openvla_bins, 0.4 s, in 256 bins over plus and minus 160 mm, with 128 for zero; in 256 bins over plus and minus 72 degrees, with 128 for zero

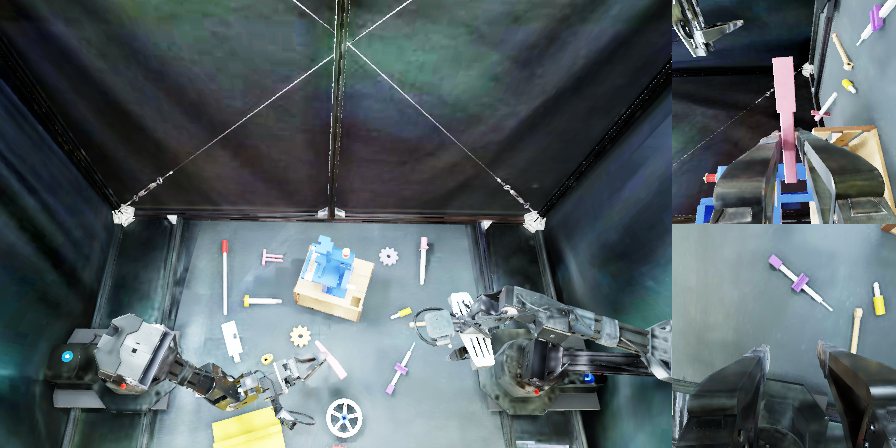R 235 261 1008, -36 56 74, -17 -82 54, 37. L -27 298 1068, 93 -31 18, -2 46 89, 9. Camera 1231, 3 -45 -89

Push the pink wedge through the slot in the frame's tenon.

101 136 143 170 164 113 162 128 127 128 128 128 128 0
